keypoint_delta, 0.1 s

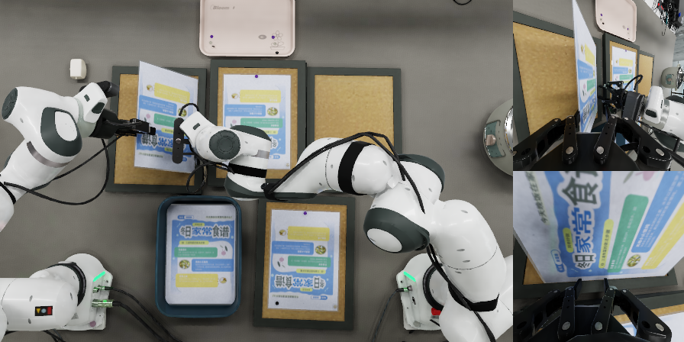R -180 1236 207, -32 93 18, 6 -17 98, 51. L -301 1093 207, 57 82 -1, 82 -57 -2, 55. Camera 1267, 0 100 9, 100 0 0

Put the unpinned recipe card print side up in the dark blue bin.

R502514499500499503500501494 L501502503497502498504498498
